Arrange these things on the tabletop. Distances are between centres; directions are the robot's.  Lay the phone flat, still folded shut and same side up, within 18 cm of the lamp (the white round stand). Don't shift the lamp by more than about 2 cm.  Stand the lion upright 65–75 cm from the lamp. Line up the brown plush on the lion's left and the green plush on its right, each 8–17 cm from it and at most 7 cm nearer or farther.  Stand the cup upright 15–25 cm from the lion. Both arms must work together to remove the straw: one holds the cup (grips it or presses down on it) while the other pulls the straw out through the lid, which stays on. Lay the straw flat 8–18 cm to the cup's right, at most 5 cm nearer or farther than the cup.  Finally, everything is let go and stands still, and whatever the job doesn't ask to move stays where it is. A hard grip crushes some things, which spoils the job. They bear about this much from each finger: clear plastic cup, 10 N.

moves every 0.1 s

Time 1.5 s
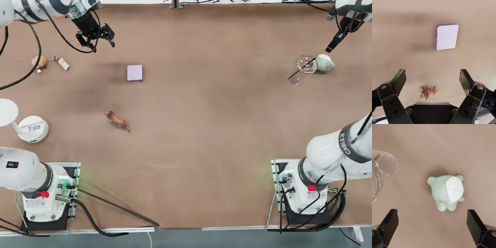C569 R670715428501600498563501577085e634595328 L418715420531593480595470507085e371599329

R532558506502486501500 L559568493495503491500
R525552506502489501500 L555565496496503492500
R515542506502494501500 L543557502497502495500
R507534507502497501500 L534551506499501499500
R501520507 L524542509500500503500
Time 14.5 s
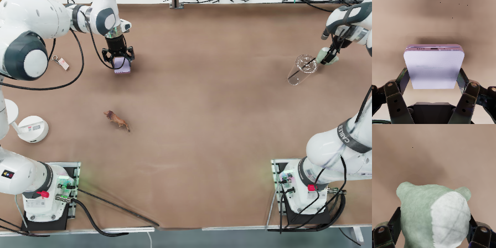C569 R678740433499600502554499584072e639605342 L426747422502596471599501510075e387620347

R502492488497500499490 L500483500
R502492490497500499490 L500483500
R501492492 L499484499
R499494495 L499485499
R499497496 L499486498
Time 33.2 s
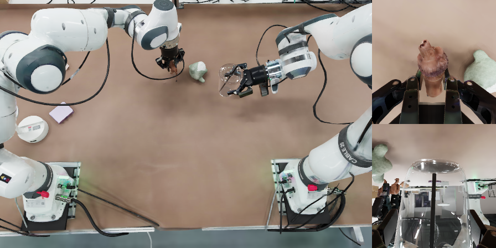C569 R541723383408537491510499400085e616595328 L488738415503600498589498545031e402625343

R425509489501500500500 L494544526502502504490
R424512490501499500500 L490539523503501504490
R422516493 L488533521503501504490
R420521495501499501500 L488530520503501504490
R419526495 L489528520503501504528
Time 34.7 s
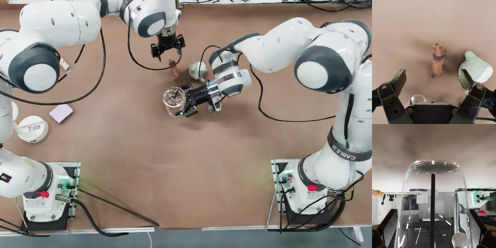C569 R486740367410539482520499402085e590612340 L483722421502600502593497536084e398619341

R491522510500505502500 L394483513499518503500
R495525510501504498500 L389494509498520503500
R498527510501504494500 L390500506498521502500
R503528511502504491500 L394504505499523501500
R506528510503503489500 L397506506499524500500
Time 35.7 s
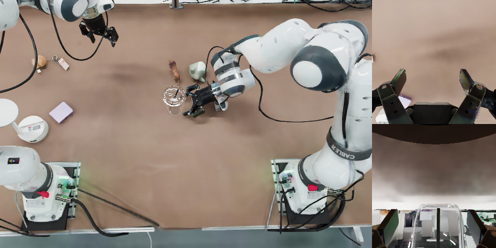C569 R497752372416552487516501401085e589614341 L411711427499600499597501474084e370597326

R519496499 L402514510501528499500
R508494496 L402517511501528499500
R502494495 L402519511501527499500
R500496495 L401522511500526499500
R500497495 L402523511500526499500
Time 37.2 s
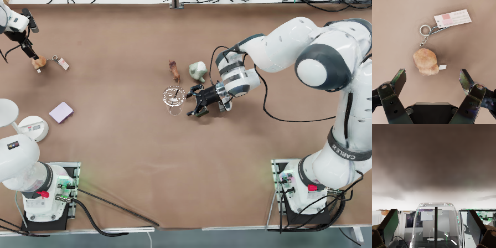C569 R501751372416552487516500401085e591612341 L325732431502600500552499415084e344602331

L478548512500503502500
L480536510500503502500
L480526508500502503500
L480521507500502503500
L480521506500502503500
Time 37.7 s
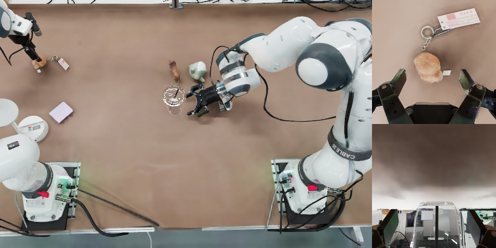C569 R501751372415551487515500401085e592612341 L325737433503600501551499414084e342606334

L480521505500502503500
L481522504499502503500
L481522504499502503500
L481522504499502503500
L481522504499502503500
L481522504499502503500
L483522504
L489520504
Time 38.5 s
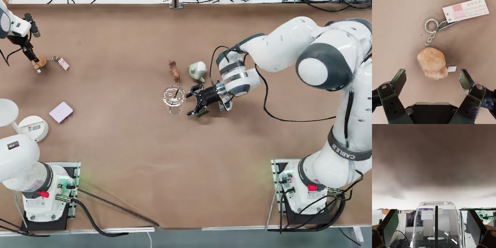C569 R501751372415551487515500401085e592612341 L321739433500600500550500413084e341607335

L495516503
L499511501
L500507500
L500505499
L500505499
L500506498
L500506498
L501506497
L501506497
L501506497
L500506497
L500506497
L501518497
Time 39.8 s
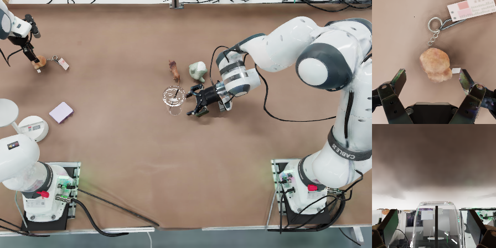C569 R501751372415551487515500401085e592612341 L320741434500600500550500413084e340609337

L501529497
L501535498
L501537498
L500532498
L500525499
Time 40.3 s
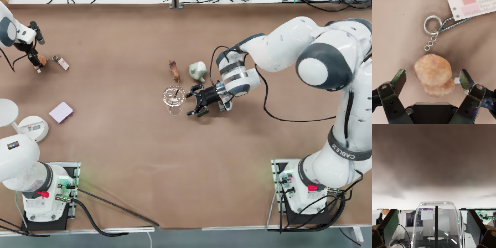C569 R501751372415551487515500401085e592612341 L320751433501600500549499413084e338613340

L500515500
L500508501
L500504501500499501460
L500502501500499501460
L501503500500499501460
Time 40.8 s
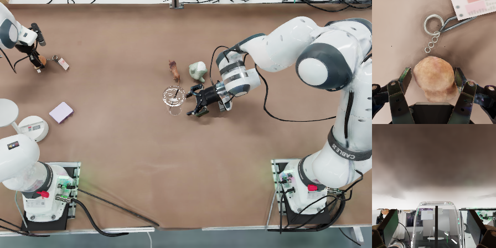C569 R501751372415551487515500401085e592612341 L320753434501600500549500413065e337614341

L501503499500499501460
L501504499500499501460
L502504498500499501460
L502504498500499501460
L502504498500499501460
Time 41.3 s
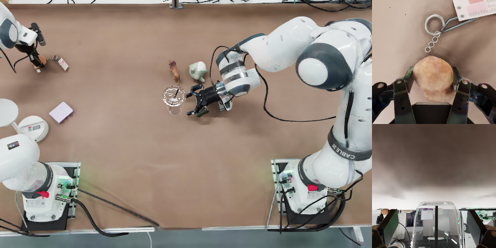C569 R501751372415551487515500401085e592612341 L320753434501600500549500413059e337614342

L502504498
L502504498
L502504498
L502504498
L501492498
L501479498
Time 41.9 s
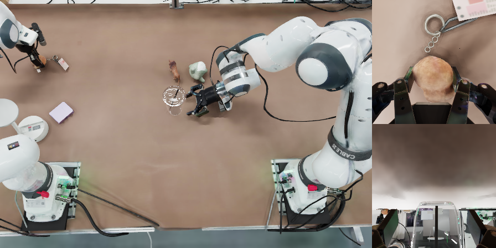C569 R501751372415551487515500401085e592612341 L320753434500600500549500413058e338614341

L501467498
L502455497
L503459495
L504468492
L505479490497499498490
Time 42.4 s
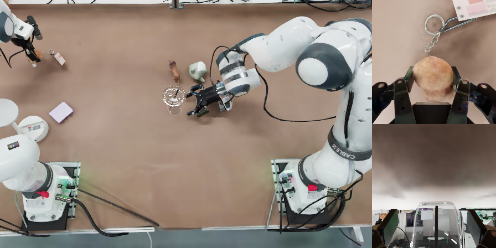C569 R501751372415551487515500401085e592612341 L319744436498600502549503413058e339611339

L506488489497499497490
L506492489497499497490
L506492490498499497490
L506492490498499497490
L506492490498499497490
L506492490498499497490
L506492490498499497490
L506492491498499497490
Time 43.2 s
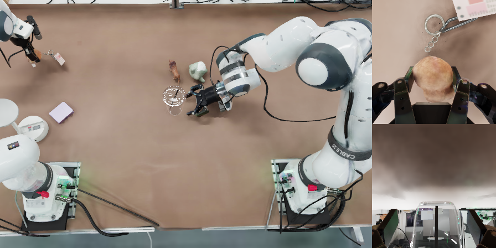C569 R501751372415551487515500401085e592612341 L319743435498600501549501413058e339610338

L505492492499499497490
L503493494
L501495495
L501497496
L501497497
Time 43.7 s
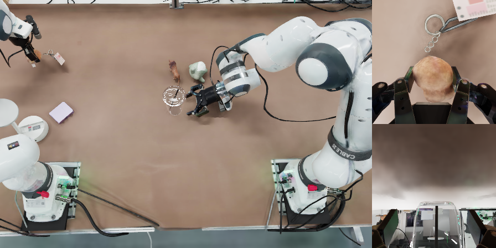C569 R501751372415551487515500401085e592612341 L320742434499600500550501413058e340609337

L501497498
L502497498
L501497498
L501497498
L501497498
L501497498
L501497498
L501497498
L500498498
hold
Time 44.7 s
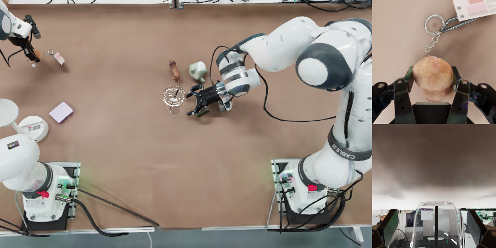C569 R501751372415552487515500401085e592612341 L320741434500600500550500414058e339609337

hold
hold
hold
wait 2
L507490500500499500490
L514481498500497500490
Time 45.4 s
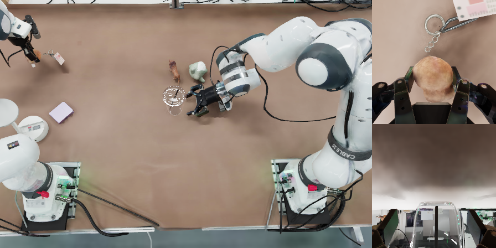C569 R501751372415552487515500401085e592612341 L321741434501600500550500413058e340608336

L536473493500493500490
L555469488500489501490
L574473483500484502490
L585478480499481502490
L590485478499478502490
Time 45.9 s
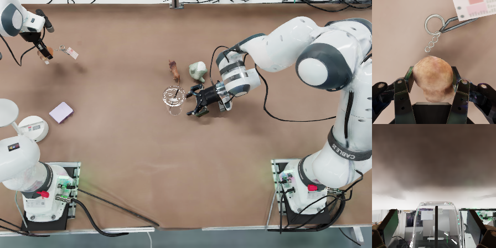C569 R501751372415552487515500401085e592612341 L344732431502600500561499421058e349601331

L588491478500476502490
L586495480500474502490
L584498482501473502490
L584500484501472501490
L585502486502471501490
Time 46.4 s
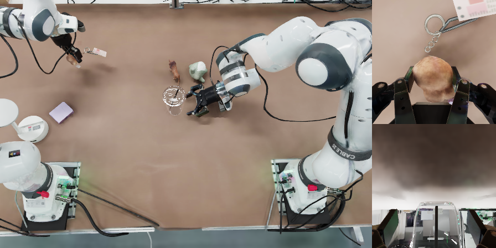C569 R501751372415552487515500401085e592612341 L378731423501600498582498443058e361597327

L586504487502471501490
L586506489503471501490
L587508490503472501490
L587511491503472501490
L588516492503474500490
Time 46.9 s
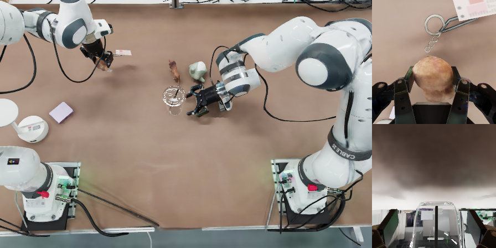C569 R501751372415552487515500401085e592612341 L410731414500600498597500474058e371598327

L589521495502475500490
L588527499502477500490
L587531503502479500490
L578535508502483500490
L569538511503486501490
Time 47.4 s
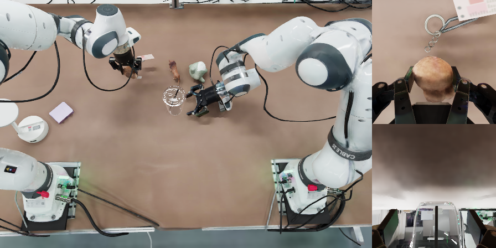C569 R501751372415552487515500401085e592612341 L441737406502600497600498499058e381602331

L553540515503490502490
L541541517504493502490
L526537519504496502490
L515533520504497502490
L508528520505498502490
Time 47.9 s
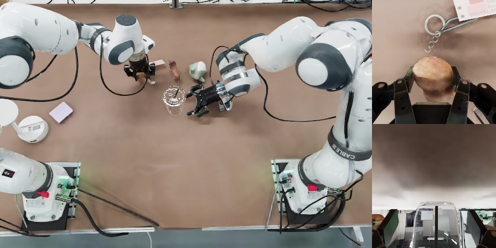C569 R501751372415552487515500401085e592612341 L453748405502600496600498505058e388610337

L505523520505498502490
L506518519505499502490
L506514517505499503490
L507511517505499503523
L507510516505499503523
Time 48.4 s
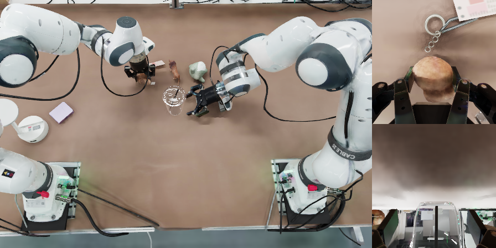C569 R501751372415552487515500401085e592612341 L453750406502600496600498506060e389611339

L507511516505499502523
L506511516504499502518
L505511516504499502506
L505511516504499502500
L505511515504499503500
L505512515504499503500
L505512515504499503500
L505512515504499503500
L505512515504499503500
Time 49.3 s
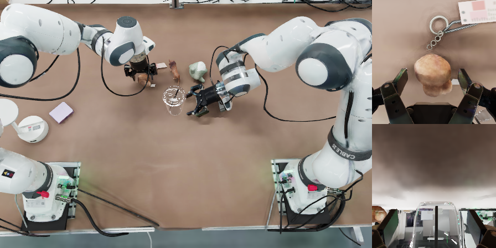C569 R501751372415552487515500401085e592612341 L453750407502600497600498506080e389612339

L505512515504499503500
L505511513504499502500
L505508510
L503492506
L501476504
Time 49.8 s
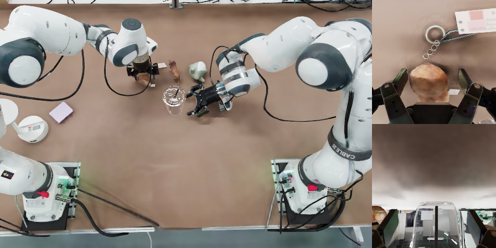C569 R501751372415552487515500401085e592612341 L454753410500600499600500506080e391613340

L503452497501491493482
L504432488500483486482
L506423474497474478482
L504423463494469473500
L498435456492468473500
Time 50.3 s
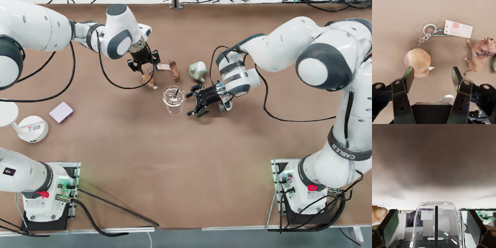C569 R501751372415552487515500401085e592612341 L463732409523597499592479532062e385605333

L494448454490470475500
R507493501500500501460 L494459456488473478500
R513486502500501502460 L496466459486475479500
R523467502498503507460 L500468461483475479500
R531449501497505511471 L502468461481475478500
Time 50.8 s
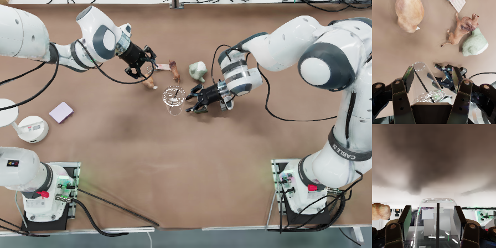C569 R503748373414550488514500401049e594609339 L468718396554584495564464568062e377595321

R535428498495508518485 L506467457476476478500
R535416496494510522500 L508466453473478478500
R526412493494510523500 L513468450470480479500
R517414490494510522500 L517470448468481480500
R499428489494508517500 L523483449469484483500
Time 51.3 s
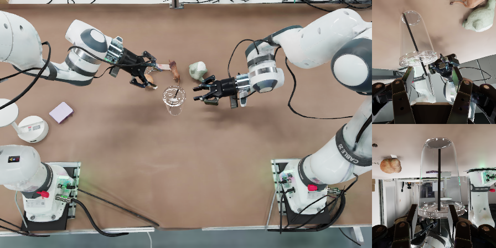C569 R511721373404527495504496400040e606598330 L478707380578560484533481592062e375593316

R485441489495506514500 L527494452470486486500
R474463491496503509500 L524507464479490491500
R469480494497502506500 L522517476487493494500
R471492497498501504500 L518520487493495496500
R474499501498501502500 L516521494497496498500
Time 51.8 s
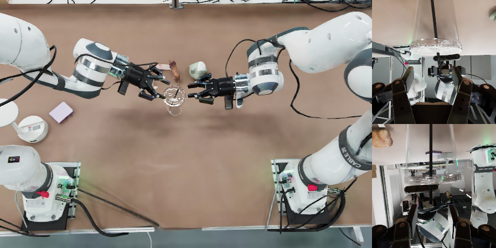C569 R504709369402518497501494400040e607594323 L486710368585548478524501597062e375594320

R481502505 L512514500500497498500
R487504507 L509507503502497498500
R491505508 L506502504502497498500
R492506508 L503500504503497499500
R493506507 L502499503503497499500
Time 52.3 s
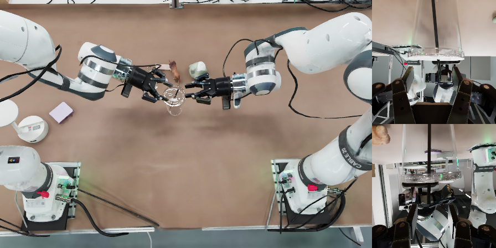C569 R502708369402518497502494400040e607594323 L488713368585547478524502597062e376597324

R493506507 L502499502503498499500
R493506507 L502499502503498499500
R493506507 L502499502503498499500
R493506507 L502500501503498499500
R493506506 L502500501503498499500
R494504505 L501500501503498499500
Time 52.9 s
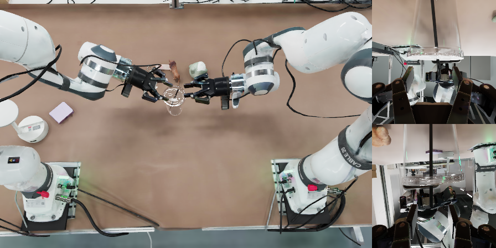C569 R501709370402517498501493400040e606595324 L488713368585547478524502597062e376597324

R497502504 L501500501503498499500
R499500503 L501500501503498499500
R502498502 L501500501503498499500
R503497501 L501500501503497499500
R503497500 L501500501502498499500
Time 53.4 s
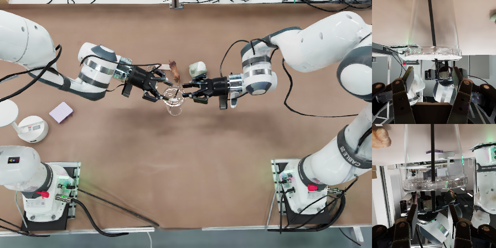C569 R499710370401517498501492400040e605596326 L489713369586547480523500597062e376597324

R503497500
R503497500 L499501498
R503497500 L498501499
R503497500 L498501499
R503497500 L498501499
R502497499 L498501499
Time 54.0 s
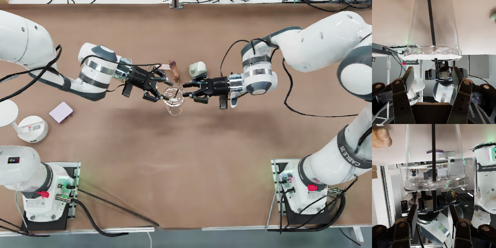C569 R500710371401517498500492400040e605596326 L489713369586547480523500597062e376596324

R502497499 L498501499
R502497498 L498501499
R502498498 L498501498
R501498498 L498501498
R501498498 L498501498
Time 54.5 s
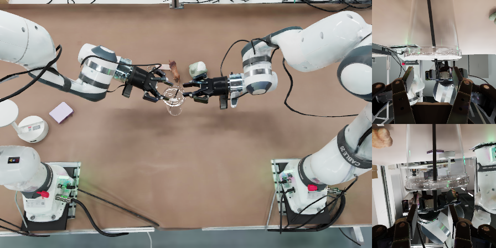C569 R500710371401517498500492400040e605596326 L489713369586547481522499597062e376597324

R501498498 L498500499
R502498498
R502498498 L498502499
R502498498 L498506499
R502498498 L498508499
R502498498 L499508499
R502498498 L500508499
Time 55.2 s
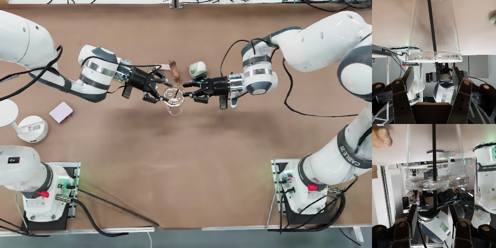C569 R500710371401517498500492400040e605596326 L489715369586547481522499597062e376597325

R502498498 L500507500
R502498498 L500506500
R502498498 L501505501
R502498498 L501504501
R501498498 L501503502
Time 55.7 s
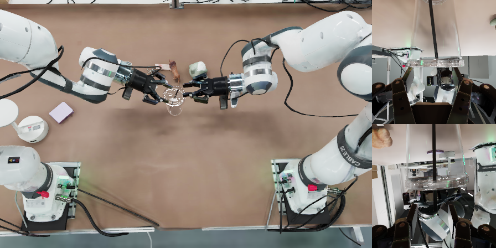C569 R500710371401517498500492400040e605596326 L488717368586547481522499597062e376598326

R501498498 L501503502
R501498498 L501503502
R501498499 L501503502
L501504502
L501504502
L501505502
L501505502
L501506502
L501506502
L501506502
L501506502
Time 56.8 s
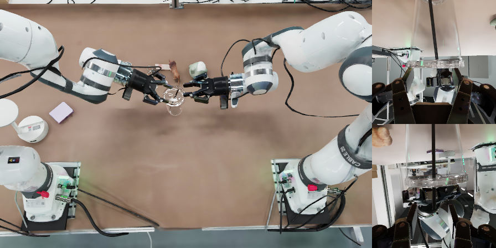C569 R500710371401517498500492400040e606596325 L488717368586547481522499598062e376598327

L501506502
L501506502
L501506502
R494502499 L501506502
R489503499 L501506502
R483505499 L501505502
R478506501 L501505502
R475508503 L501505502
R472510505 L501505502
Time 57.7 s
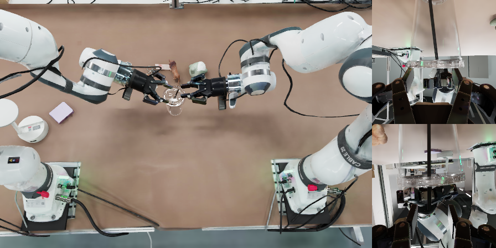C569 R497709369402517497502493400040e605596325 L488717368586547481522499598062e376598327

R476512506 L501505502
R481513507 L501504502
R486513508499502501460 L501504502
R488513508499502501460 L501504502
R489512508499502501460 L501504502
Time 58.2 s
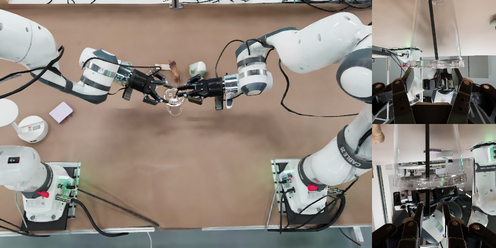C569 R494709368402517497502493400018e604596325 L488717368586547481522499598062e376598327

R489511508499502501475 L501504502
R489511508500502501489 L501504502
R489511508 L501503502
R489511508 L501503502
R489511507 L501503502
R489511507 L501503502
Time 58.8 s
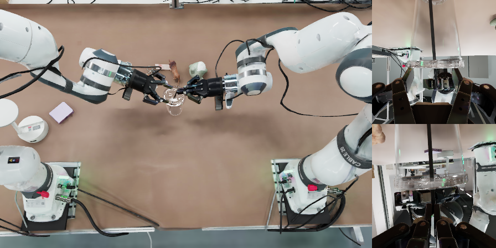C569 R494709369401517497501493400003e604596326 L488717368586547481522499598062e376598327

R490511506 L501503502
R491511505 L501503502
R491511504 L501503502
R493504504 L501503502
R495497504 L501503502
R498485504 L501503502
R501474503 L501503502
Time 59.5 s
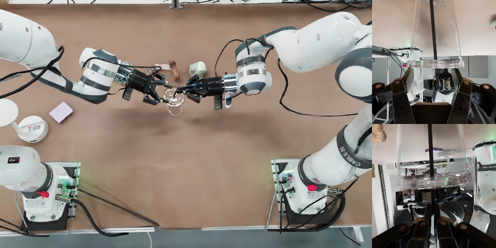C569 R494708370401516498501493400003e604596325 L488717368586547481522499598062e376598327

R505462502 L501503502
R509454501 L501503502
R513450499 L501503502
R515447497 L500504502
R517447495 L500504502
